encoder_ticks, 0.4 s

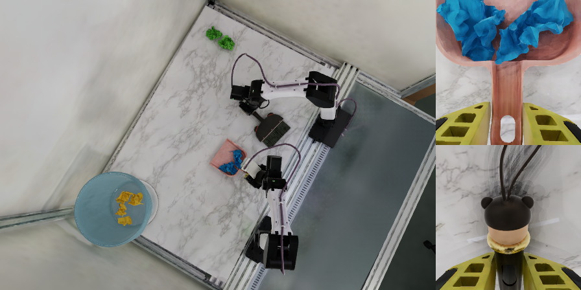R joints 20 112 74 -51 0 30, 330 -185 15, -2 -1 -100, -27 -96 2, 22. L joints -63 87 47 -36 -28 -54, 191 80 57, 49 0 -87, -11 -99 -6, 25. Camera 282 197 1344, 7 -12 -99, -87 -49 0
2280,3322,2886,1469,2042,2390,22,1332,3034,2582,1634,1734,1438,25

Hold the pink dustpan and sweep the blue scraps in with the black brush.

2280,3316,2889,1468,2047,2391,0,1355,3074,2583,1659,1768,1467,14
